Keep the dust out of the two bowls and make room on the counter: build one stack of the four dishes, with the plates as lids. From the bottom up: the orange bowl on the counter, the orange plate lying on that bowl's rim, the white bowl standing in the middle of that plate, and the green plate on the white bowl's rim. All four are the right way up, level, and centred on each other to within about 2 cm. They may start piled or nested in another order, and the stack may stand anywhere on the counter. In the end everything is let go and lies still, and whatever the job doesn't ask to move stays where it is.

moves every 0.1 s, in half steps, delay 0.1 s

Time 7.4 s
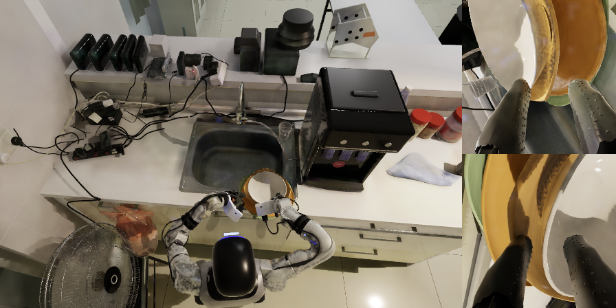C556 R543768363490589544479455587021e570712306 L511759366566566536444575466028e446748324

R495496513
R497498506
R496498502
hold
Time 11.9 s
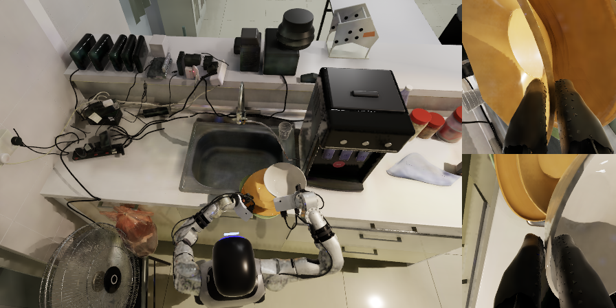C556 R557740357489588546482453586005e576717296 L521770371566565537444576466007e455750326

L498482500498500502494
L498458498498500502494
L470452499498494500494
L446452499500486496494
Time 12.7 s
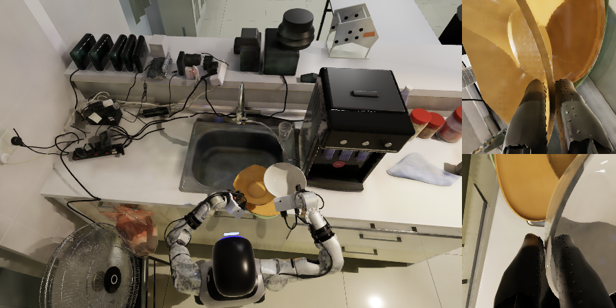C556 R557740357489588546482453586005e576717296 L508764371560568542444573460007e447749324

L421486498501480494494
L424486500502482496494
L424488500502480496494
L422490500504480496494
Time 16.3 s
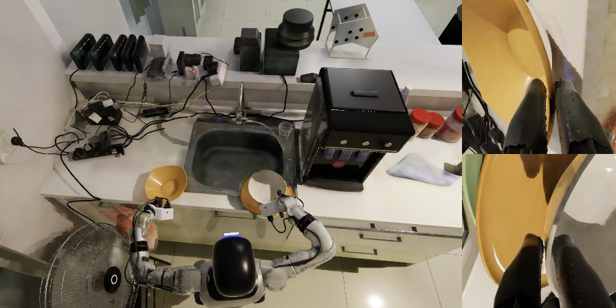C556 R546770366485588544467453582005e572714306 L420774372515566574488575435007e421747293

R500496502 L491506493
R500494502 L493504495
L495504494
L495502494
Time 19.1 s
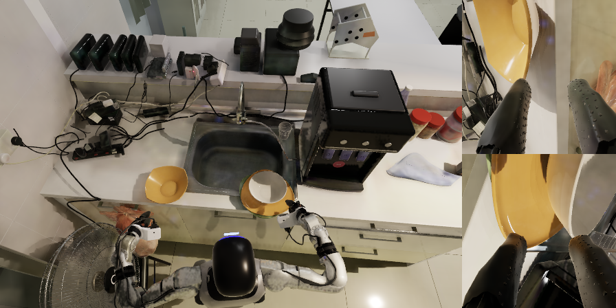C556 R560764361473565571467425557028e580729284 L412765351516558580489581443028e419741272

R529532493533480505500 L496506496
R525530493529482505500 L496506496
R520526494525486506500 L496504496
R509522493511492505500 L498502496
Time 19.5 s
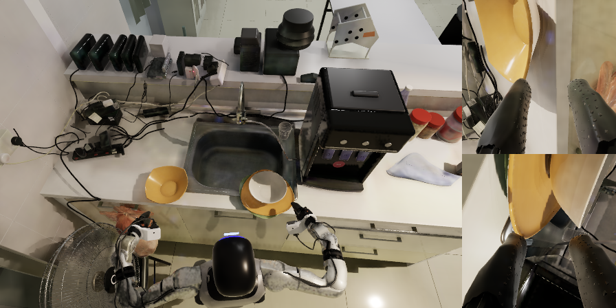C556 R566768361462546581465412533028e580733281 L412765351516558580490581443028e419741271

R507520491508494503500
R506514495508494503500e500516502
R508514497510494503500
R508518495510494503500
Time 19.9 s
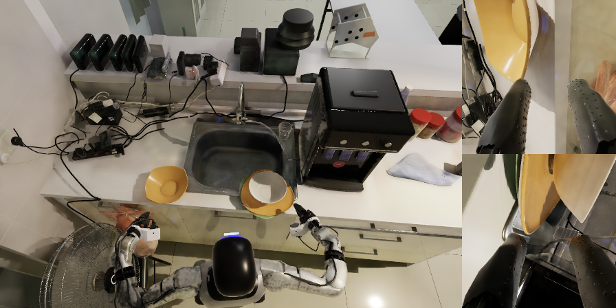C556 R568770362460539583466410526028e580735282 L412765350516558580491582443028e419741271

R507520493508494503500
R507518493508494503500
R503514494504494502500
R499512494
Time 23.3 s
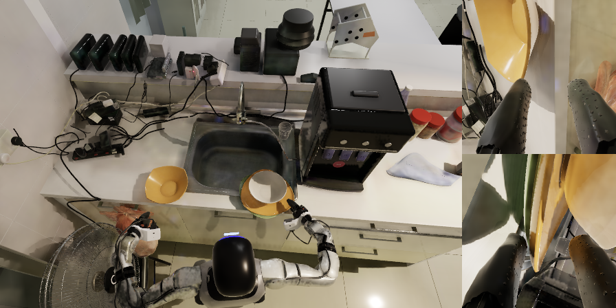C556 R563778370456537582469408525028e579743291 L412765350516558580491581443028e419741271

hold
hold
hold
hold
R500498500500498500472
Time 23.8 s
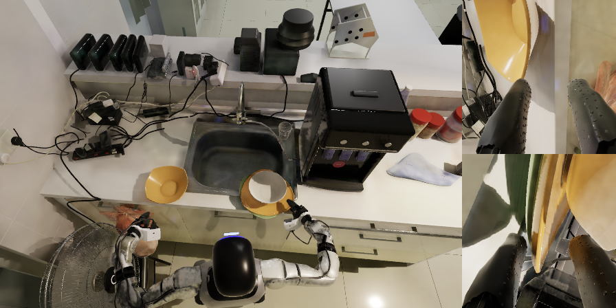C556 R563778370456538581468409525028e579744291 L412765350516558580491581443028e419741271

R500500500500500500472
R500496502502500500486
R498492504504500502495
R498492504502498502495
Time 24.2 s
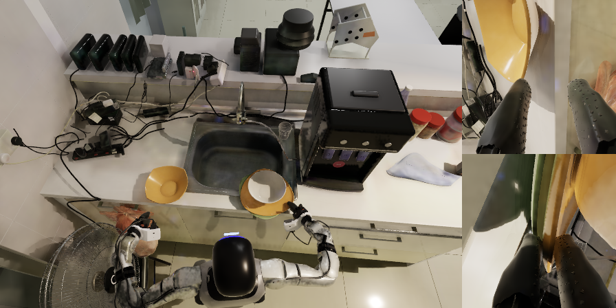C556 R563779370456540581468409527006e579744291 L412765350516558580491581443028e419741271

R498492504502500502495
R500474502508500503495
R500456502515500505495
R488440499517494506495
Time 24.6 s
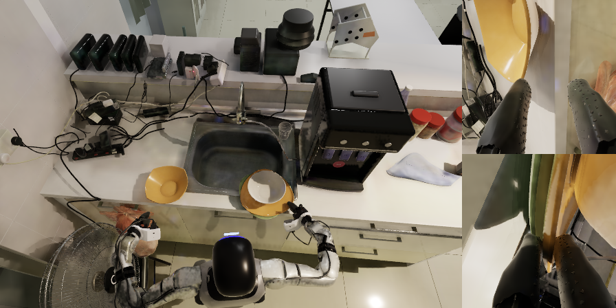C556 R563778369456539581467409526006e579743290 L412765350516558580491581443028e419741271

R474426503519488508495
R478442504515490507495
R486462505511496505495
R499480506506500503495
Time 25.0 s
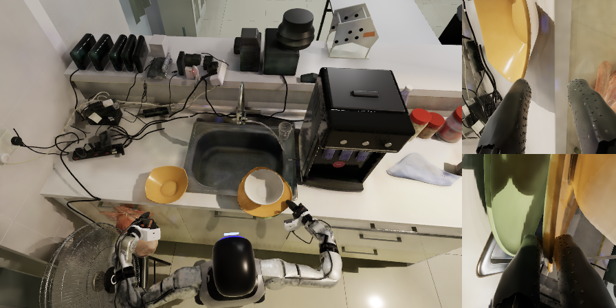C556 R560771368450533580468407519006e580740289 L412765350516558580491581443028e419741271

R501486506
R503486506
R503488506
R503488506
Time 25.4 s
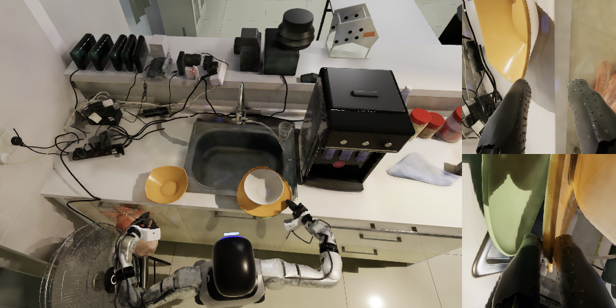C556 R560770368450533580468407518006e580740289 L412765350516558580491581443028e419741271

R500492504
R500496502
hold
hold
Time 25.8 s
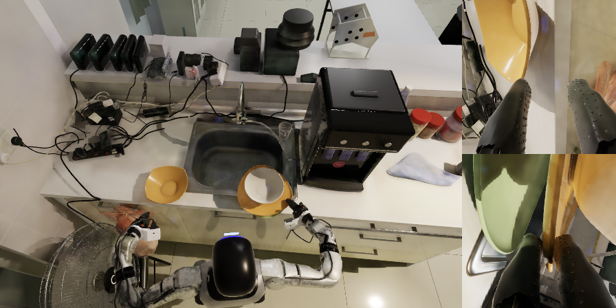C556 R560769369450531581469406517006e580740289 L412765350516558580491581443028e419741271

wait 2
R472496505
R446492507498498500495
R425486510498494502495
R419486512498494502495
R417494510496494500495
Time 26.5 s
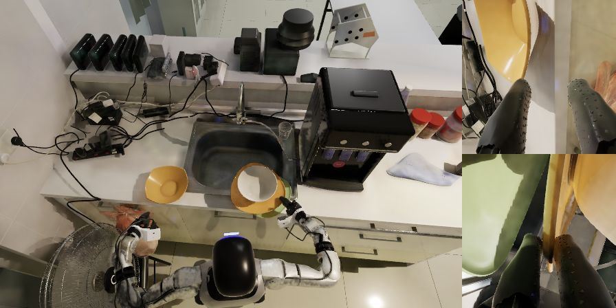C556 R549765371448529580470406514006e579741290 L412765350516558580491581443028e419741271

R444504504494496499495
R444506502494496499495
R436506506494496499495
R418498508496494498495
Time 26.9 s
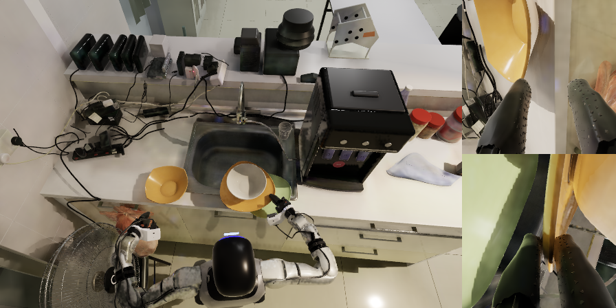C556 R540764373446530579470406515006e579744293 L412765350516558580491581443028e419741271

R440504502496494496495
R444512502493496495495
R436510506495496494495
R419500510498494498495
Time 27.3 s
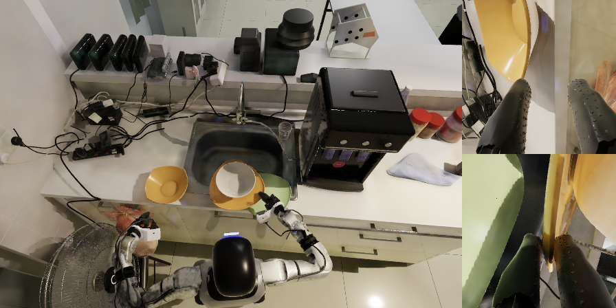C556 R528762375444531577470406516006e576749299 L412765350516558580491581443028e419741271

R442504504498494496495
R444510504495496494495
R434506507497496492495
R415496511502494496495
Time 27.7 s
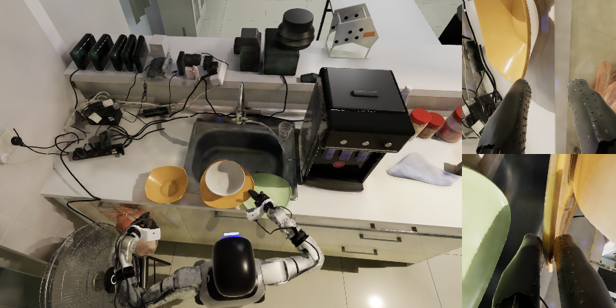C556 R517762377441532574470406517006e572754306 L412765350516558580491581443028e419741271

R440500504501494494495
R444506506499496494495
R437504510499496494495
R417496512502494496495
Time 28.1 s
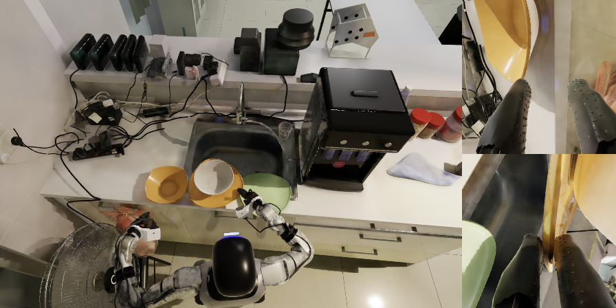C556 R505761379439533572469406517006e565758313 L412765350516558580491581443028e419741271

R442498508503496494495
R444504508501498494495
R435502511501498494495
R415492513504494498495
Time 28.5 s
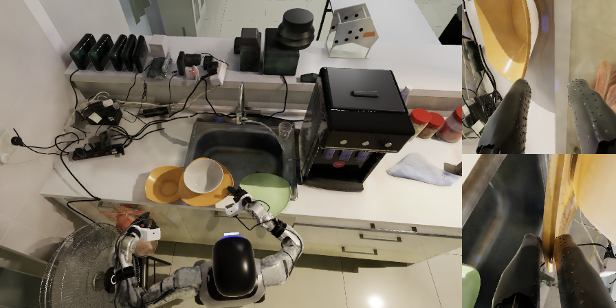C556 R492761381437534570469407518006e556760321 L412765350516558580491581443028e419741271

R438494506506494495495
R444500508503498494495
R433498509503498494495
R412492509506494497495
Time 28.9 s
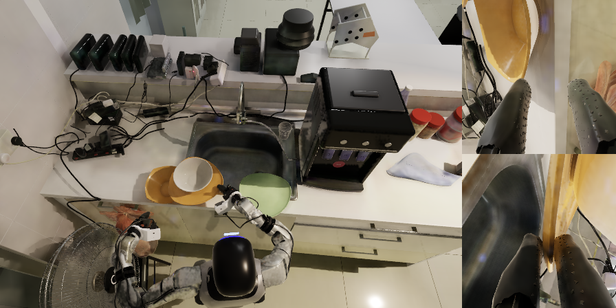C556 R481761383436535568468407518006e547760326 L412765350516558580491581443028e419741271

R436494504506494495495
R440498508506496495495
R428496507508496495495
R408492507508494497495
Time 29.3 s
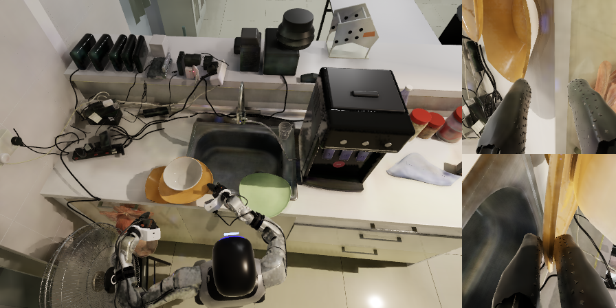C556 R470762385435536567468407519006e537758330 L412765350516558580491581443028e419741271

R434492503508494497495
R446500505508496495495
R446500503508496495495
R438498500510494497495
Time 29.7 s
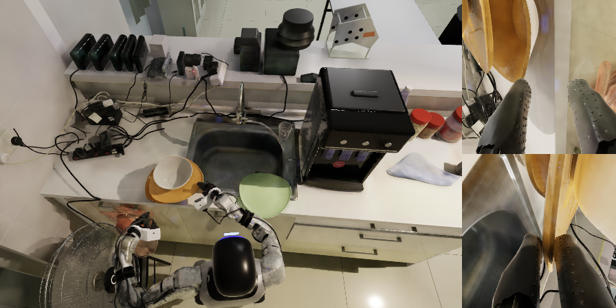C556 R460763387434537566468407520006e528756331 L412765350516558580491581443028e419741271

R445494495510492497495
R459500496510494497495
R469504495510494495495
R471504491510494495495
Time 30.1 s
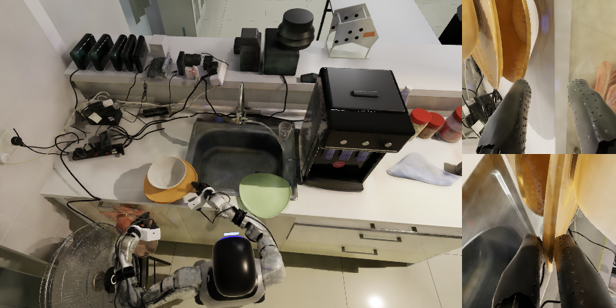C556 R455765389434537566468407520006e522754331 L412765350516558580491581443028e419741271

R469500487510492497495
R471492487510492497495
R477492486510492497495
R479496486510492497495
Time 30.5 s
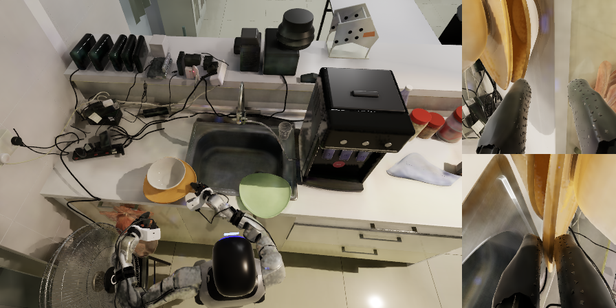C556 R454767389434537566468407520006e521755331 L412765350516558580491581443028e419741271

R478502484510492497495
R480502484510492495495
R480498484507492493495
R480494482507492493495
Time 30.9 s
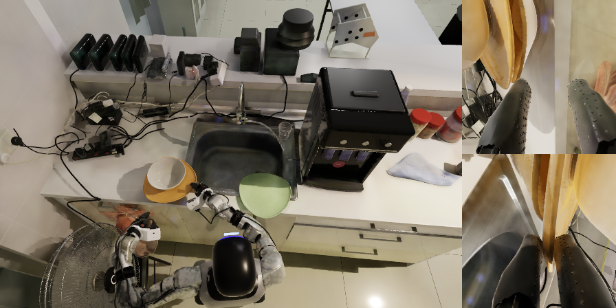C556 R454769389434535566469407519006e521755331 L412765350516558580491581443028e419741271

R480492484508492495495
R480492484508492495495
R480492484508492495495
R482492486508492495495
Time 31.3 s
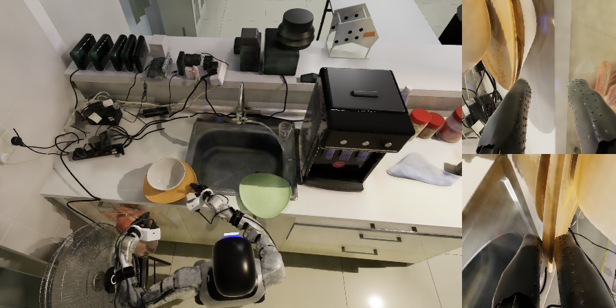C556 R453769389433535566468407518006e521755330 L412765350516558580491581443028e419741271

R487492489506496497495
R493494495
R498494500
hold
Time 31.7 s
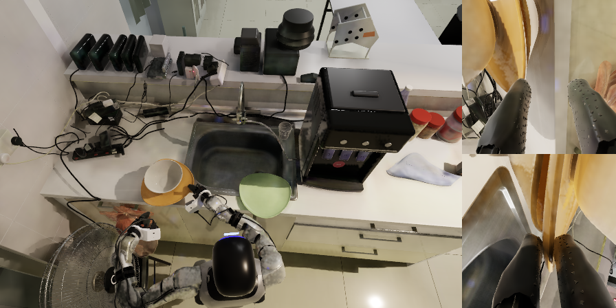C556 R451768387433535565466407515006e520755330 L412765350516558580491581443028e419741271

hold
R500498500500500500524
R500498500500500500524
R502506500498500498516
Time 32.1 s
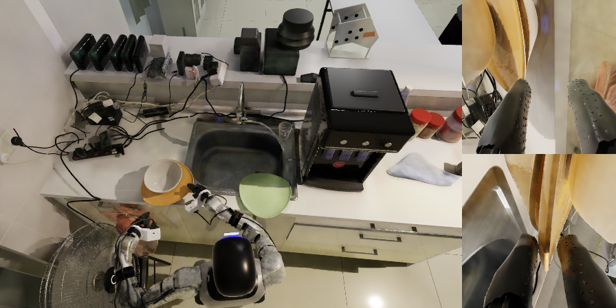C556 R451766387432533565467406513019e520755330 L412765350516558580491581443028e419741271

R504512500
R504510500
R504510502
R504510502
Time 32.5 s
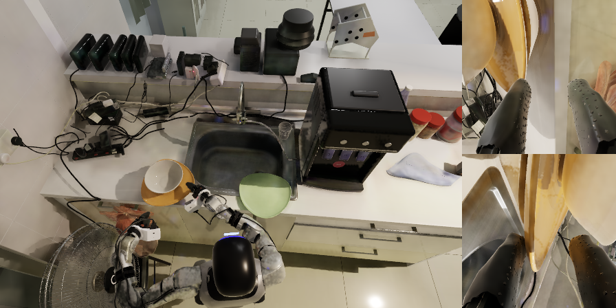C556 R451766387432533565467407513028e521755330 L412765350516558580491581443028e419741271

R524498483
R544484461
R534476462
R536474460
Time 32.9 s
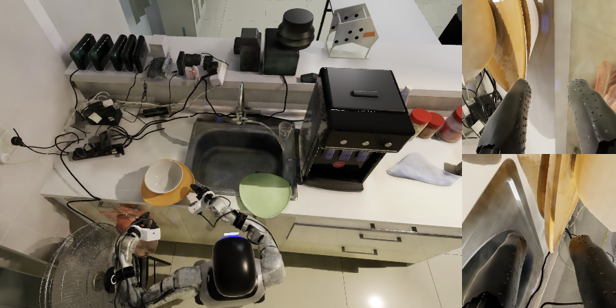C556 R457766383433535565466407515028e527758329 L412765350516558580491581443028e419741271

R551482463500500502500
R570484461
R541480472
R546480477501500506500
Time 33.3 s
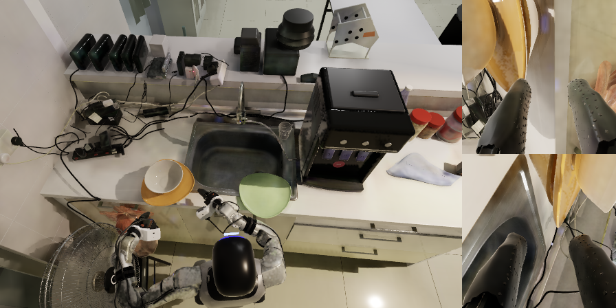C556 R466765378433536565466407516028e535762327 L412765350516558580491581443028e419741271

R560490482497504506500
R578494478497504506500
R548490481497500506500
R548490479499500506500
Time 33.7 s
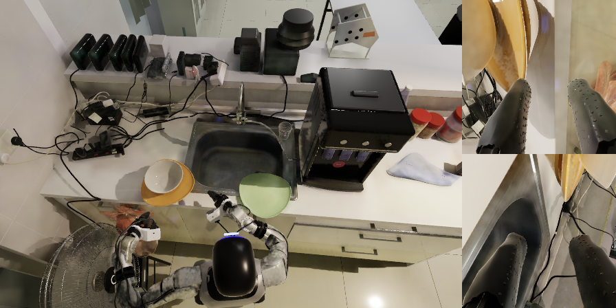C556 R478764374434535566469407518028e545765322 L412765350516558580491581443028e419741271

R560494478497504506500
R578496474494506505500
R550490481497502506500
R548490481499502506500
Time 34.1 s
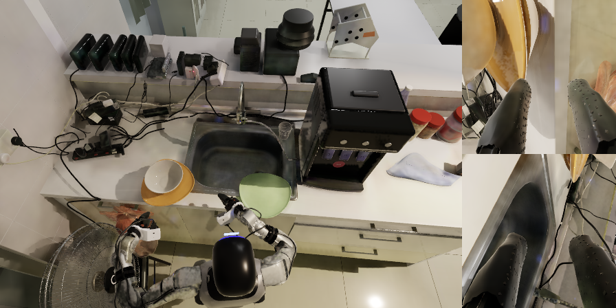C556 R489763371435535567471407521028e554765316 L412765350516558580491581443028e419741271

R560492478497504506500
R576492472497506506500
R550488481499504506500
R548488479499504508500
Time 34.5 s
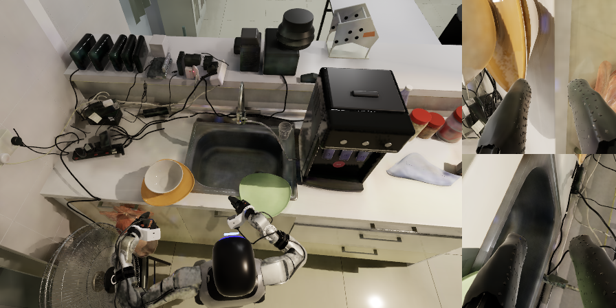C556 R499763367436535568474407524028e562764310 L412765350516558580491581443028e419741271

R560490476497506508500
R575494470495508507500
R550488481499506506500
R550488481501506506500
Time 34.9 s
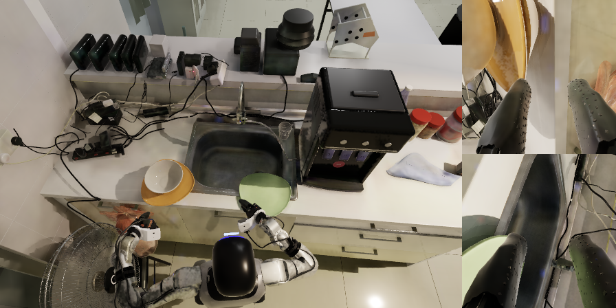C556 R510763364438535570478406528028e569761300 L412765350516558580491581443028e419741271

R562492478499508506500
R575498470496510504500
R550488481500506504500
R551492483502508504500
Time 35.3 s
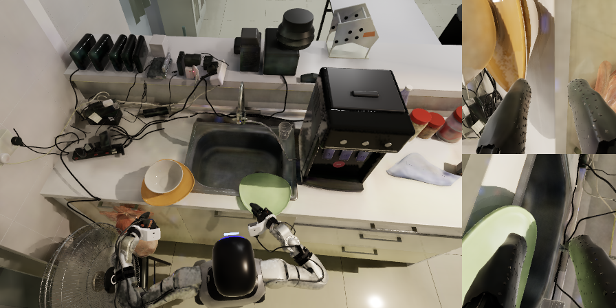C556 R521763359441535573482407531028e574756288 L412765350516558580491581443028e419741271

R562500482500512502500
R578512476496516500500
R555502486500510502500
R555510488500512500500
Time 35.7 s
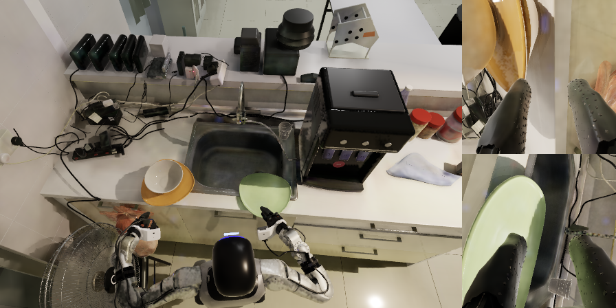C556 R533764355447535577486407533028e575752277 L412765350516558580491581443028e419741271

R561522486496516498500
R567532483494518497500
R555524486497514494500e487500467
R545522489498512496500e487502475
